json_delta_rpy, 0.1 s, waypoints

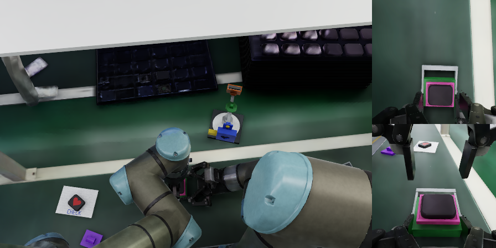R 320 -17 17, 8 81 -59, 100 -9 1, 67. L 321 12 90, -1 3 -100, 100 -5 -1, 58. Camera 72 2 1024, 43 -5 -90, -11 -99 0

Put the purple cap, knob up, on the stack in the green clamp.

{"right": {"position": {"x": -0.1, "y": -0.1, "z": -0.1}, "rotation": {"roll": 0.2, "pitch": 0.0, "yaw": 0.1}, "grip": 0.66}, "left": {"position": {"x": -19.3, "y": 108.3, "z": -5.6}, "rotation": {"roll": 5.1, "pitch": 2.0, "yaw": 24.1}}}
